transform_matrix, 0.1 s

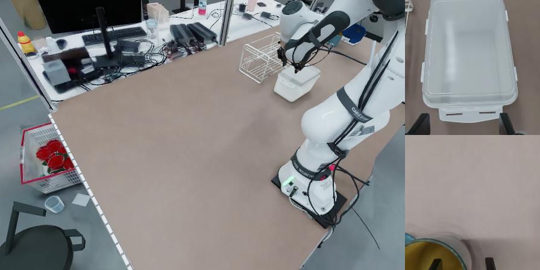R 530 -806 85, 25 0 -97, 0 -100 0, 44. L 365 166 197, -3 -52 -85, -100 5 0, 69. Camera -51 1148 750, 46 -47 -75, -64 -76 8
right matrix: 0.968 0.005 0.250 0.530 0.006 -1.000 -0.003 -0.806 0.250 0.004 -0.968 0.085; gripper: 0.044
left matrix: -0.038 -0.999 -0.025 0.365 -0.853 0.045 -0.520 0.166 0.520 0.002 -0.854 0.197; gripper: 0.069

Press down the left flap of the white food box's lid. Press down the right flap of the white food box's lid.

right matrix: 0.971 0.005 0.241 0.521 0.005 -1.000 0.002 -0.796 0.241 -0.001 -0.971 0.128
left matrix: -0.036 -0.999 -0.026 0.365 -0.852 0.045 -0.521 0.166 0.522 0.004 -0.853 0.198
